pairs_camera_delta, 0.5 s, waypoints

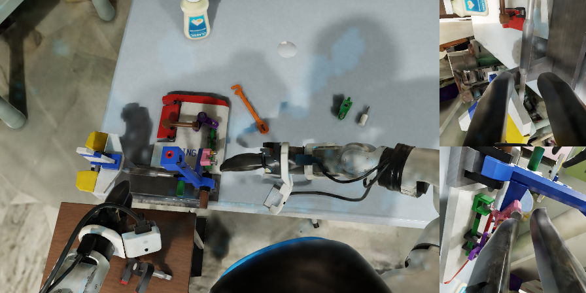R 18 25 608, -96 2 29, -29 -3 -96, 19. L -160 75 578, 16 -64 75, -7 76 65, 19. Camera 661, 0 -35 -94

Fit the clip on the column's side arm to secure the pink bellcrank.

R: position x=+9 y=+1 z=-3 rotation rx=+0.2 ry=-0.1 rz=-0.6 grip=-1 | L: position x=+0 y=+0 z=+0 rotation rx=+0.0 ry=+0.1 rz=+0.0 grip=+1
